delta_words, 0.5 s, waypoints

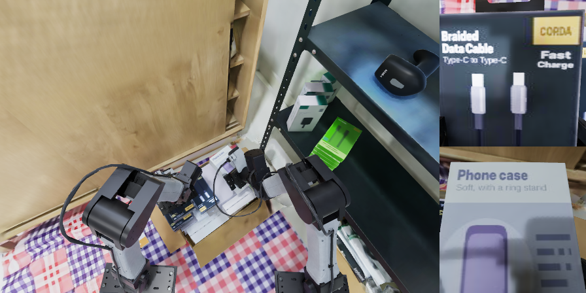R 71 889 400, -44 71 55, 75 -5 66, 96. L -146 896 283, -21 95 23, 83 6 55, 87. Camera 1226, 2 87 49, 100 -2 0

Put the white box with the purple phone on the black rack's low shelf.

R left 4 up 94 near 23 tipaway 8 cw 8 tipleft 7 close 22 L right 0 tipaway 0 close 26
